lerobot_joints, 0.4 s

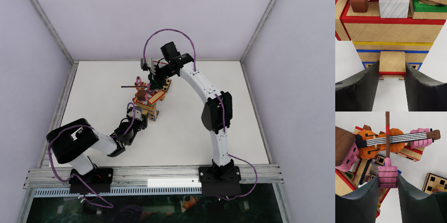R joints 28 122 120 -55 -46 -49, 391 24 205, -1 80 -60, 100 2 1, 24. L joints -53 96 18 72 -32 -3, 294 60 100, 93 -35 -9, -35 -94 0, 31. Camera -154 -36 928, 48 -3 -88, -2 -100 2
{"right_j1.pos": 28.3, "right_j2.pos": 122.3, "right_j3.pos": 119.5, "right_j4.pos": -55.1, "right_j5.pos": -45.7, "right_j6.pos": -49.1, "right_grip.pos": 27, "left_j1.pos": -52.8, "left_j2.pos": 96.0, "left_j3.pos": 17.9, "left_j4.pos": 71.8, "left_j5.pos": -31.6, "left_j6.pos": -2.9, "left_grip.pos": 36}

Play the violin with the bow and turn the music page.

{"right_j1.pos": 27.1, "right_j2.pos": 122.7, "right_j3.pos": 120.3, "right_j4.pos": -56.5, "right_j5.pos": -46.0, "right_j6.pos": -50.4, "right_grip.pos": 23, "left_j1.pos": -52.8, "left_j2.pos": 96.0, "left_j3.pos": 17.9, "left_j4.pos": 71.8, "left_j5.pos": -31.6, "left_j6.pos": -2.9, "left_grip.pos": 0}
